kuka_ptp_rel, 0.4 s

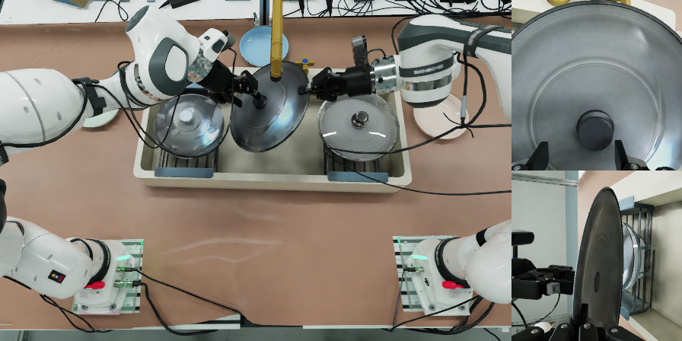R joints 34 -4 -5 -135 95 126 -39, 429 -88 327, 4 94 -34, -1 -34 -94, 4. L joints -25 1 -14 -123 -47 138 -4, 424 59 292, -2 -60 -80, -4 -80 60, 65. Camera -38 30 1035, 32 1 -95, 0 -100 -2

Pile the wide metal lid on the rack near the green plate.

R: GRIP(0.4)
L: PTP_REL {A1 -0.51, A2 1.72, A3 -0.40, A4 0.87, A5 0.48, A6 0.96, A7 -0.65}
